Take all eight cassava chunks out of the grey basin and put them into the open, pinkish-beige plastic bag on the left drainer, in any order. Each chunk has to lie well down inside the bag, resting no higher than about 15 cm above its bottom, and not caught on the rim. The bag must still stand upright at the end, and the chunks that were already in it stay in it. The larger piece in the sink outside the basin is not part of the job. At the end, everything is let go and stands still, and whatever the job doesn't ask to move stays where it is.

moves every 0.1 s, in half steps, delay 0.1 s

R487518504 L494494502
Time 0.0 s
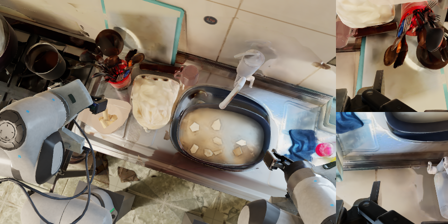C577 R587710265515589544405500532087e527665128 L445705311515587546405500531088e414666164

R473536507 L486488502
R456556512496504501500 L480480504496500499500
R442566517493506504500 L472474505492502501500
R443558519495508504500 L472474505492502501500
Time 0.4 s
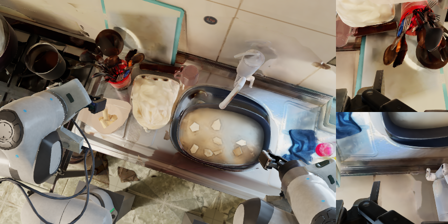C577 R583717265514590541405501532087e527665128 L444704311516587546405501531088e413666164

R444560520494508506460 L471472507488502502500
R442564523492510507460 L469472508484502503500
R439572526490510508460 L467470509482504504500
R455554523492508507475 L474476511487504504500
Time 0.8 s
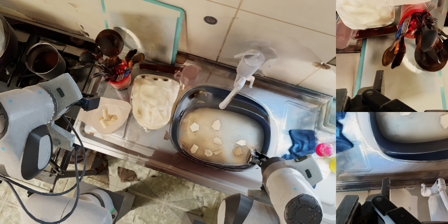C577 R574727266514592536407500536056e527663129 L441701311517590541405504531088e413663167

R453556524492508507490 L472474511484504503500
R449558525490510508500 L470472510482504504500
R441568526490512508500 L465466509480504502500
R453554524492508507500 L471470509484504503500
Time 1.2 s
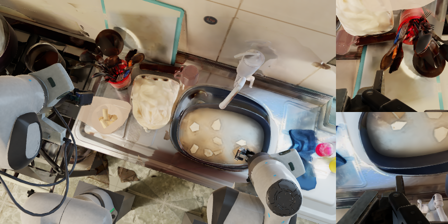C577 R568735268512595530408500539046e528659134 L437698312517592534405506532088e414659171

R451558522492508507500 L472470511484504503500
R449562523490510509500 L471470509482504502500
R438570524488512508500 L467466509479504500500
R452556522492508507500 L473470509484504501500
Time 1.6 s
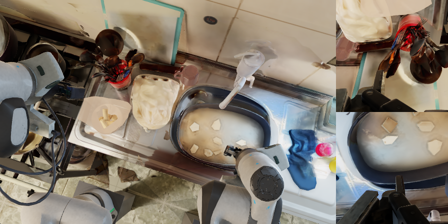C577 R561744270511596525409499542046e530654140 L432694312517595527405508531088e414655177

R449558523490508508500 L474468511482506502500
R447564524490510508500 L476468510481506500500
R438570524488512508500 L473462509479506500500
R449554523492508507500 L480468509484504501500
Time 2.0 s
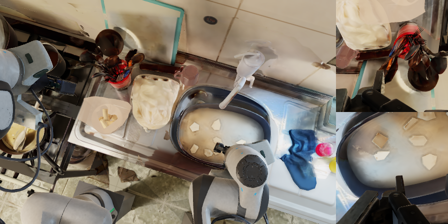C577 R554753271509598519411500545046e532649148 L428691313518597519406511531088e415651183

R447558524490508508500 L478468511483506499500
R444562527490510509500 L476466510481506500500
R436568529489512510500 L471462509479506499500
R448552527490508508500 L480468509483504499500
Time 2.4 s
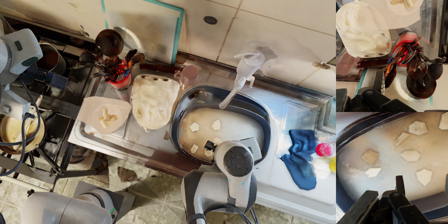C577 R548762272507599514412500548046e534644158 L424687313518598511406513531088e415647190

R447558530488508508500 L480466511483504499500
R445564531489510510500 L480466511480506498500
R438574531487512511500 L476462510478506497500
R450560527490510509500 L482466510484506497500
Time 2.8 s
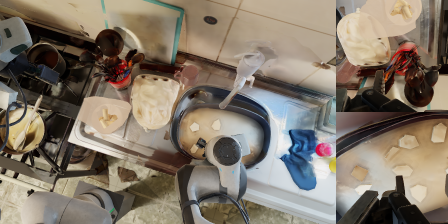C577 R542771274505600508414500551046e535641171 L420684314517598502406516531088e416644197

R450566527490510509500 L483466512484506497500
R452572526490510509500 L482464510482506497500
R452576526490510508500 L480462509480504496500
R459564524492508507500 L482466510484504497500
